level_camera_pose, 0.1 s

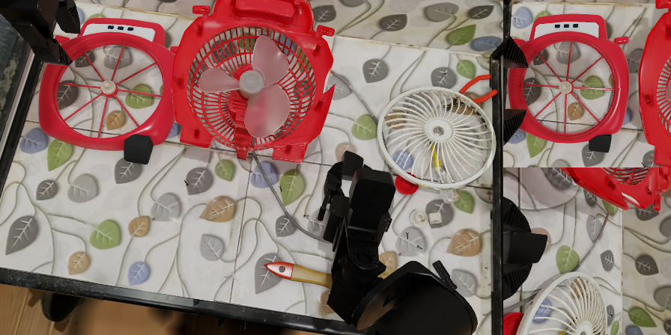R 164 755 237, 13 57 81, 99 0 -16, 33. L -273 620 394, 0 100 -1, -12 -1 -99, 46. Camera 776, 0 95 31, 100 0 0
R541689309513557581599500484033 L432655348500600499488499401046

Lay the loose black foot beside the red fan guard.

R541686309513557581599501484000 L432655348500600499488499401047
